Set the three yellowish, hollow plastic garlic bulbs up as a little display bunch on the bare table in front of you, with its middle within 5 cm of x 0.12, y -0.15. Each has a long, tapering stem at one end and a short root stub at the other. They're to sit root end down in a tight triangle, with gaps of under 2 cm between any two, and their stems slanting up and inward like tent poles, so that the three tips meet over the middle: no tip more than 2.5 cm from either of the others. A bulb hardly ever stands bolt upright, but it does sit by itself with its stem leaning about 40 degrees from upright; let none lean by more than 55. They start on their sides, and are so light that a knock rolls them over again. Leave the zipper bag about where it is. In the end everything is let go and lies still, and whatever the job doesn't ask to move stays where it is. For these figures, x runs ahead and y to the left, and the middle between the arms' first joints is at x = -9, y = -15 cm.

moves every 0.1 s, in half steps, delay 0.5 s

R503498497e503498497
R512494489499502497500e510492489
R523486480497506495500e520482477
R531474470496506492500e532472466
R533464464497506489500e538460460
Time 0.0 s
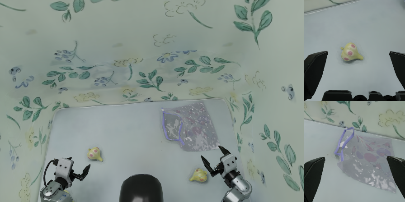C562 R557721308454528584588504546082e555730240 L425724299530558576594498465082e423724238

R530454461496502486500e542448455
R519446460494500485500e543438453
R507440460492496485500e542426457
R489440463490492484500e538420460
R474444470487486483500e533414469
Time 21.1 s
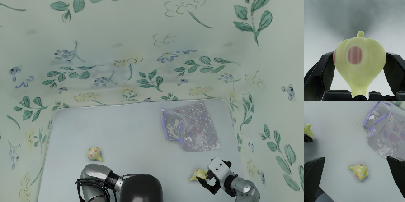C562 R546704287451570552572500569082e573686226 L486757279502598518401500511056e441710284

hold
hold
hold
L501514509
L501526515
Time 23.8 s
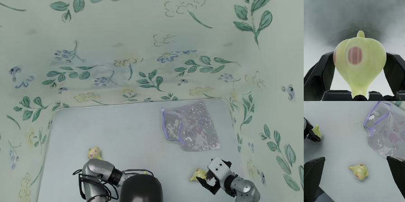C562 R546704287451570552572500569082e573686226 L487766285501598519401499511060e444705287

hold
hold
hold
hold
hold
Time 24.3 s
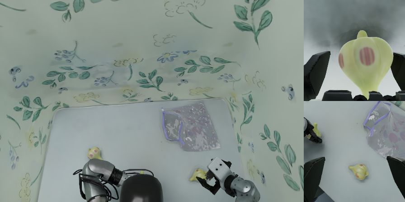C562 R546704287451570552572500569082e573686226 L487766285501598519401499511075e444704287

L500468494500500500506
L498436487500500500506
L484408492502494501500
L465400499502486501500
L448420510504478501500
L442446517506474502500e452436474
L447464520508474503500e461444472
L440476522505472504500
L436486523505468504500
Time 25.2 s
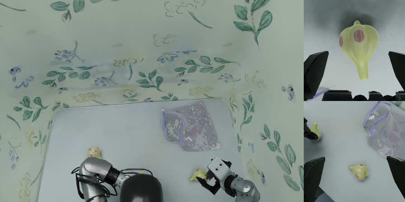C562 R546704287451570552572500569082e573686226 L484754285500598521400498508080e441699287

L449490521505476504500
L450492524507476504500
L439494531509470505500
L448496529508474503500
L447500533509472503500
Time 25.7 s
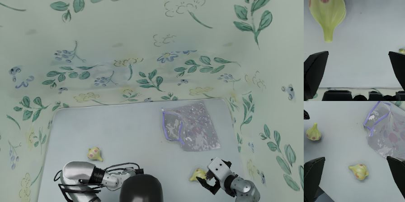C562 R546704287451570552572500569082e573686226 L471743290492596527401496485080e430687281

L439502537511468506500e485490474
L448502531509472505500e490490480
L445508532509472505500
L436514534509468503500
L446512531509472503500
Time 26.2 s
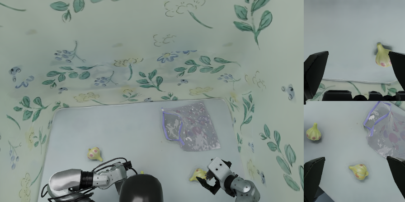C562 R546704287451570552572500569082e573686226 L458741295483594529407495464080e423685272

L450514530509472503500
L452516531509472503500
L450516530509472503500
L465510524508482503500
L472512520507484504500
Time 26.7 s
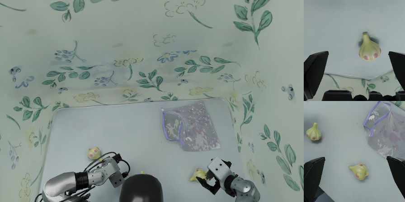C562 R546704287451570552572500569082e573686226 L446743301474591531417495444080e420684268

L477514518507486504500
L478514516508486503500
L480510515506486502500
L483508513504490501500
L485506512504490501500
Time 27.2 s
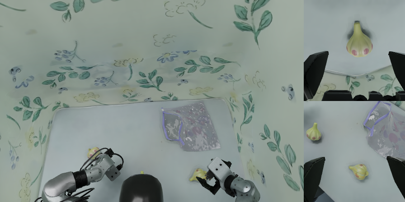C562 R546704287451570552572500569082e573686226 L437746306466589530428496431080e419685267

L486508510504490501500
L487508508504492501500
L487508508504492501500
L489504509504494501500
L493502508
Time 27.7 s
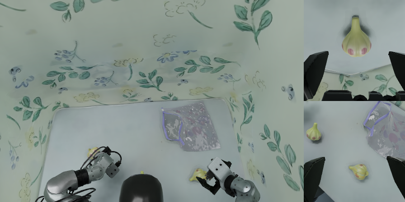C562 R546704287451570552572500569082e573686226 L434749308462588530434497425080e420687269

L496500507
L498500506
L496498505
L496498505
L499500504
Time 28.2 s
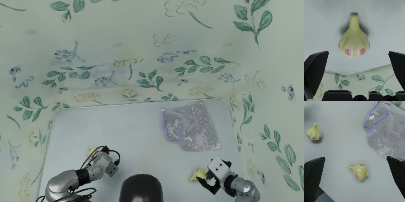C562 R546704287451570552572500569082e573686226 L432750309460587529438498422080e420688269

L499500504
hold
hold
hold
hold
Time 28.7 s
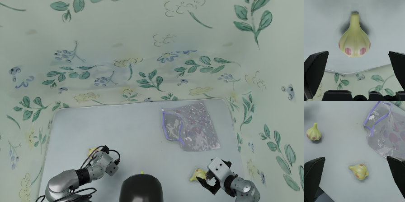C562 R546704287451570552572500569082e573686226 L431750309460587529438498421080e420688269

L490518511
L477534524499498497500
L479530518
L480528517
L482528517
L480532517
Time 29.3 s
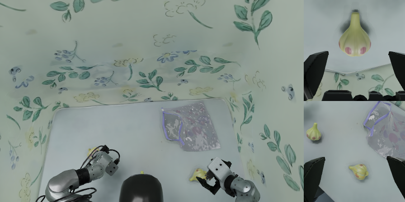C562 R546704287451570552572500569082e573686226 L431751310460586530438499421080e420689270

L481524513
L486520510500498500495
L489518507500498500495
L490516505498498499495
L491512503
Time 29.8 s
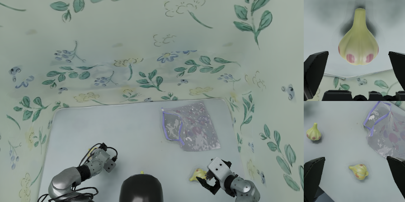C562 R546704287451570552572500569082e573686226 L427758315460587530438499421080e421691272

L492512504
L493512502
L493512502
L493510502
L496506501500500500495
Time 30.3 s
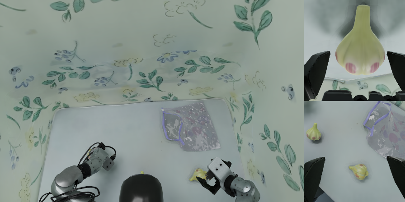C562 R546704287451570552572500569082e573686226 L424762317460587530439499421075e422693273

L496502499500500500495
L499502497500498500491
L499502497498498499491
L497500497500498500491
L498500499500500500491
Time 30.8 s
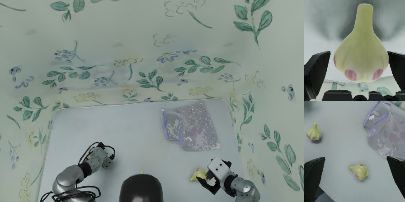C562 R546704287451570552572500569082e573686226 L423764318460587529439499421073e423695274

L498500499500500500491
L498500499500500500491
L500500500500500500491
L500500500500500500495
L500500500500500500495
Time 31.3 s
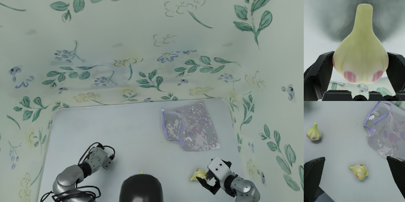C562 R546704287451570552572500569082e573686226 L423764318460587529439499421060e423695274

L500500500500500500495
L500500500500500500506
hold
hold
L505470497
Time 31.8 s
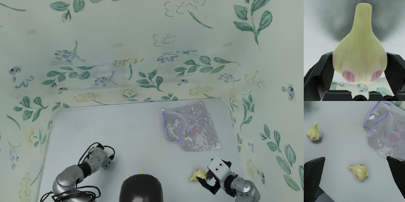C562 R546704287451570552572500569082e573686226 L423764318460587529439499421056e423695274

L510440495497500497500
L538440481488500485500
L563460468481502475500
L558480471482502477500
L557482473482500473500
L560482471478500470500
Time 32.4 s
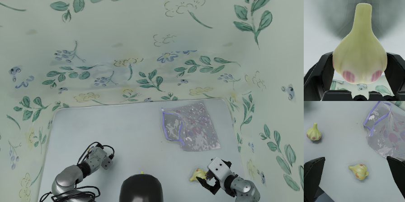C562 R546704287451570552572500569082e573686226 L422761318460587529440499420056e422693273

L567482469475500462500
L567484469473500462500
L567484469473498462500
L564484473475498462500
L566486471475498460500e501514504
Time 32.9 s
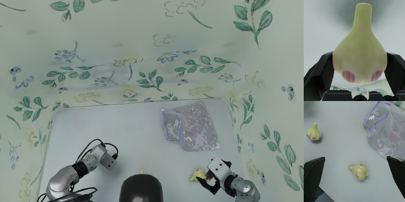C562 R546704287451570552572500569082e573686226 L432753312474595518440498420056e421688270

L566486473473498460500e501518504
L567486476475500460500
L568484478477500461500
L566490473475498460500
L564494473475498462500
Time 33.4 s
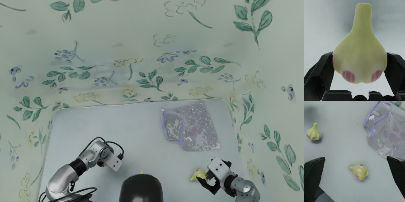C562 R546704287451570552572500569082e573686226 L446751305501600497441498419056e421687270

L543494485483498473500
L536498487485500476500
L533502488485500476500
L536504487485500474500
L527498494491498482500
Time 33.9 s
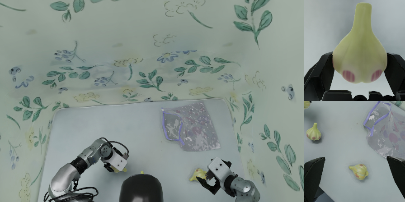C562 R546704287451570552572500569082e573686226 L460750298528593477442498419056e422691272

L520502498492498485500
L517506499492498485500
L515508499492498485500
L513504500496500488500
L510504501496500488500
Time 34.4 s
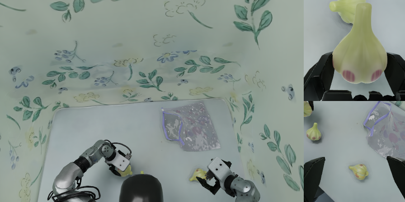C562 R546704287451570552572500569082e573686226 L467751293543583466442497419057e423695274

L510504501496500488500
L510504501496498488500
L510502501497498491500
L508498501498500493500
L508496503
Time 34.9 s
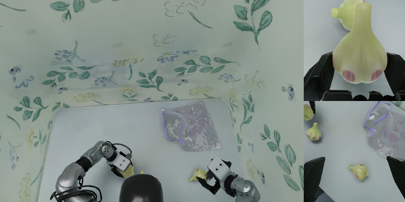C562 R546704287451570552572500569082e573686226 L469754292550577461442497418057e424699274

L506494502
L506496502
L504496501
L504496501
L504496501
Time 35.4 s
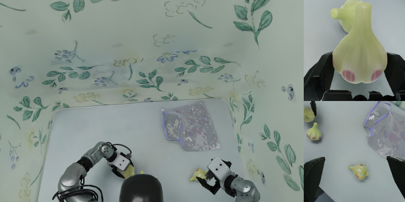C562 R546704287451570552572500569082e573686226 L470755292554574459442497418057e425701275

L504498501
L502498501
hold
hold
hold
L513514517
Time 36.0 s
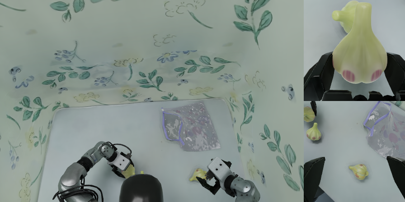C562 R546704287451570552572500569082e573686226 L471755292555573459442498418057e425701275

L524526531
L520524528
L513524523
L515524518
L518524516
L511520516501498503500
L506514513
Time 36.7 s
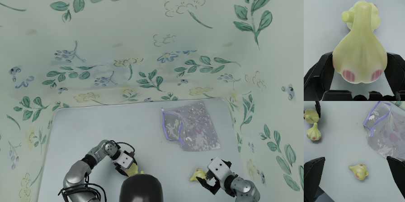C562 R546704287451570552572500569082e573686226 L474757295555572458442498419057e429704278

L504512506
L506510502
L509510499
L509510499
L507512498
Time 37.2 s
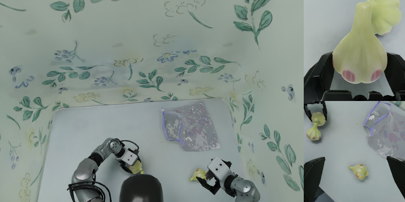C562 R546704287451570552572500569082e573686226 L478762298556572459443498418057e434708281

L507514498
L503512499
L498508499
L496506499
L496506499
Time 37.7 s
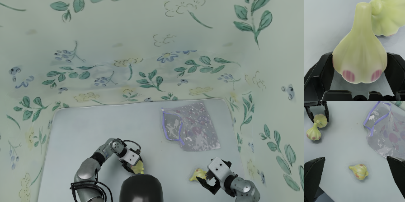C562 R546704287451570552572500569082e573686226 L480764299556572459443498418057e436709281

L496506499
L498506499
L499506497
L498504499
L498504499
L498504499
L498504499
L498504499
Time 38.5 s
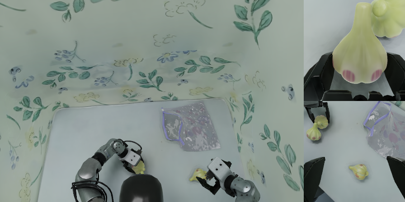C562 R546704287451570552572500569082e573686226 L481764299556572459442498418057e436710282

L499504497
L498504499
L499504497
L498504499499498502519
L499504497499498502519
L501498498498500499511
L502494501
L502496501
L504496501
L503496503
L501496503
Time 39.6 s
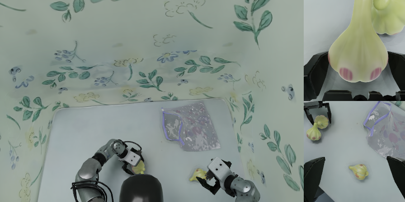C562 R546704287451570552572500569082e573686226 L480766299555574460444497417073e436710282

hold
hold
hold
hold
L484480511502500501505
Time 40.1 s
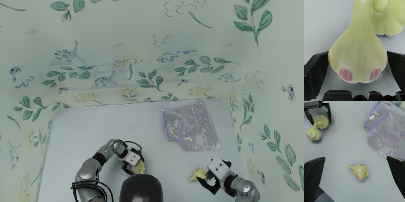C562 R546704287451570552572500569082e573686226 L481765298555573459443497418074e436710282

L467458523502500501505
L446440529501494498500
L437432526499490497500
L427434512499476496500
L427440497500468494500
L432450482501464492500
L444458479501464492500
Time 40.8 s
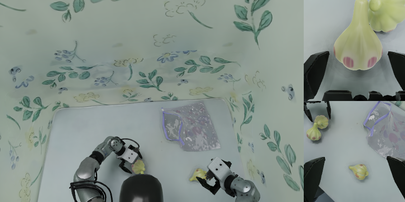C562 R546704287451570552572500569082e573686226 L477760301555573460443498418078e434707281

L467474485500476494500
L467474485500476494500
L453472482500470494500
L460478487499476496500
L467478485500476494500
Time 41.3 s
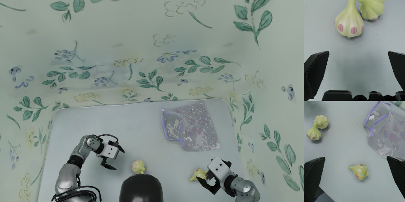C562 R546704287451570552572500569082e573686226 L459747303564573475464500407078e423698272

L455474483500470494500
L461480485499476496500
L470482488500478494500
L467484485499478496500
L461484483499476496500
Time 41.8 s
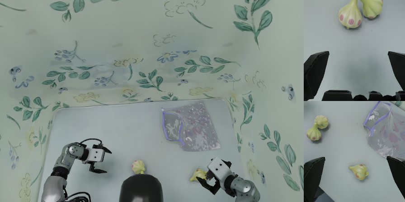C562 R546704287451570552572500569082e573686226 L449741300570571489484501401078e416692261

L475492487499484496500
L478494489499486497500
L478494489499486497500
L478496489498486499500
L482498490496488499500
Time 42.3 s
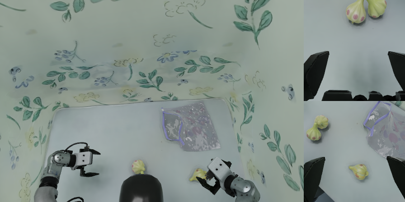C562 R546704287451570552572500569082e573686226 L440735297573569505504503400078e414687253

L484500491496490499500
L486500491496490499500
L486500491496490499500
L486500491496490499500
L487502489496492499500
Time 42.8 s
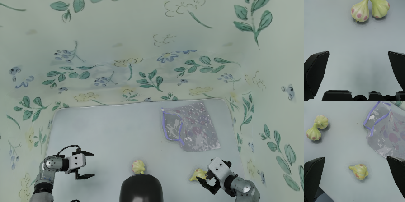C562 R546704287451570552572500569082e573686226 L436733296573567513514504401078e414685249

L490504491
L494506492
L494506494
L494506494
L495504496
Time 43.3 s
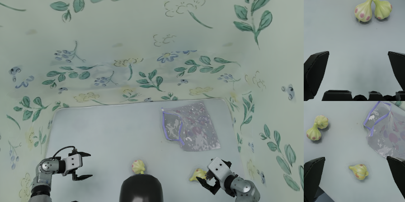C562 R546704287451570552572500569082e573686226 L434731295573566517520504402078e414684247

L496504499
hold
hold
hold
hold
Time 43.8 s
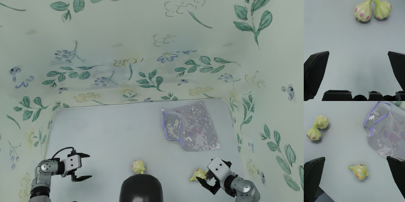C562 R546704287451570552572500569082e573686226 L433731294573566517521503402078e414684247

Re501498503
R501502503e501500503
R501508503498498499500e503502505
R501512503496498501500e504504508
R503516505496496499500e505506510
R500522506494496498500e504508512
R500526506495494496500e506510515
R498532506493494496500e505512516
R498536506492492493500e506514519
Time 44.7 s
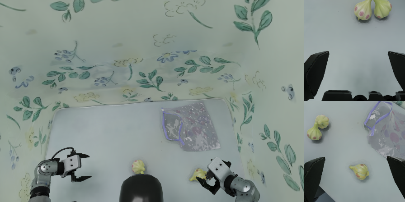C562 R545705287450570551572501569082e573686226 L433732294573566518521502402078e414684247

R496540505492490493500e506514521
R494544504490488492500e505514523
R492546504490486491500e505514525
R492546504489484490500e506514527
R491548503489482488500e505514529
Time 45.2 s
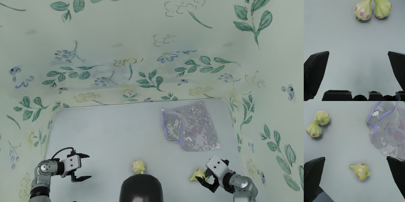C562 R545710288449572547569503572082e574689229 L433732294573566518521502402078e414684247

R489548501490482486500e505514531
R487550500490480484500e503512530
R486550498491478482500e502510532
R487550496490474480500e502508532
R489548496492474479500e501508534
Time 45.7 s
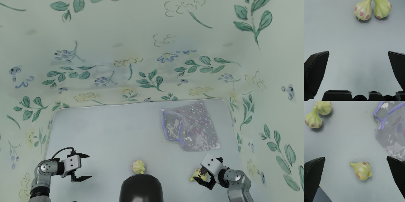C562 R544718290449577537563504578082e576692234 L433732294573566517521502402078e414684247

R489546494493472477500e499506534
R492546493493472477500e499506534
R492544493494470475500e497502535
R494542492494470473500e498502533
R497538491496468473500e498500533
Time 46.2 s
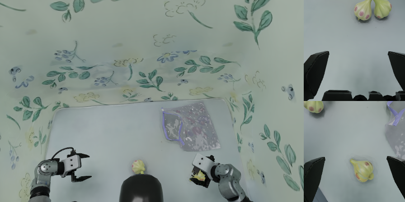C562 R541728291452585524550504586082e576695241 L433732294573566517521502402078e414684247

R501536490497468472500e497498528
R503532491499468472500e497494528
R504528493499468470500e495494528
R507526492499468472500e496494526
R511522493501468471500e494492523
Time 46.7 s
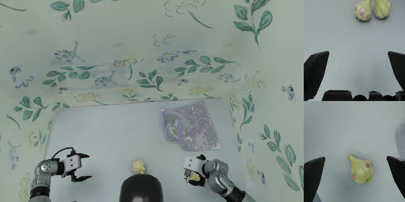C562 R538737290463592511532501595082e576696249 L433732294573566517521502402078e414684247

R513520492501470471500e496490520
R515516494502470473500e496488520
R516514495502472473500e496488518
R516512495502472475500e497488516
R516508497504474476500e494488517
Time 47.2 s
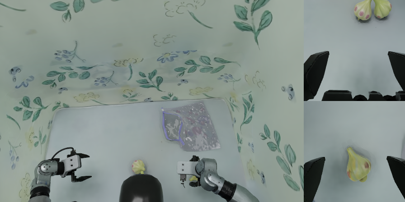C562 R539743289481598504510498600082e575696256 L433732294573566517521502402078e414684247

R516506497503476478500e496488513
R515504499502476480500e496488513
R515502499502478480500e496488511
R513500498504480482500e497488509
R513498498503482484500e497490508
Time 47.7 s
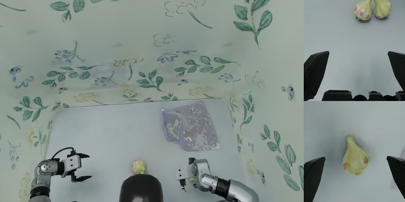C562 R542747289499600503489497599082e574694260 L433732294573566517521502402078e414684247

R511498497502484486500e498490506
R509496499504486489500e498490506
R506496500503488491500e498492506
R506496500503490492500e499494504
R504496501503490492500e499496504
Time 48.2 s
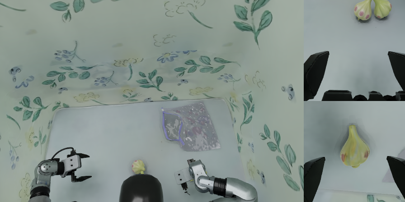C562 R545748288513599505474499597082e573692263 L433732294573566517521502402078e414684247

R502496501504492495500e499496502
R497496501503494499500e499496502
R496496501
R497494503
R497496503
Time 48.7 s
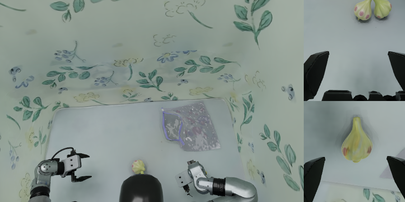C562 R548748288521598507467501594082e572690264 L433732294573566517521502402078e414684247

R496496501
hold
hold
hold
hold
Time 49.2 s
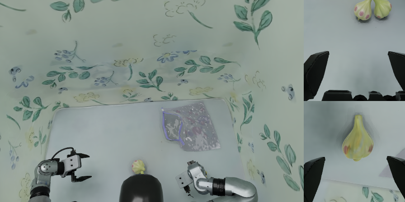C562 R548748288522597507465501594082e572690264 L433732294573566517521502402078e414684247

R513526506
R520546511501502498500
R525556513501504498500
R517540512
R516534509500502500495
R508530507500500500495
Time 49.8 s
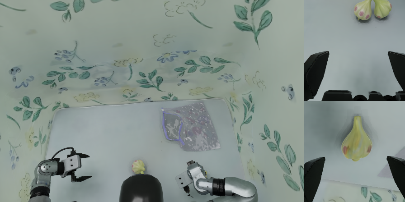C562 R547748288521597508464500593082e572690264 L433732294573566517521502402078e414684247

R508530503498500499493
R508526501498500499495
R508520503
R506518502
R506518502
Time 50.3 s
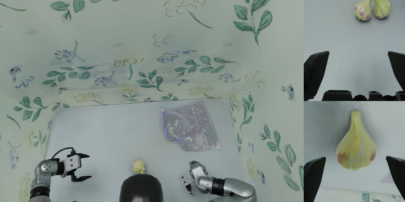C562 R551757290522597509466499594079e572693264 L433732294573566517521502402078e414684247

R506518502
R506516502
R502512501500500500495
R502506501500500500495
R500504500500500500491
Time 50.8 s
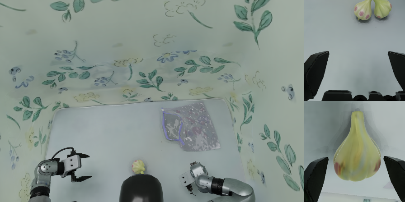C562 R553761291522597508466500594073e572695264 L433732294573566517521502402078e414684247

R503502499500500500491
R503502499500500500491
R501502498500500500491
R500500500500500500491
R502500501500502500491
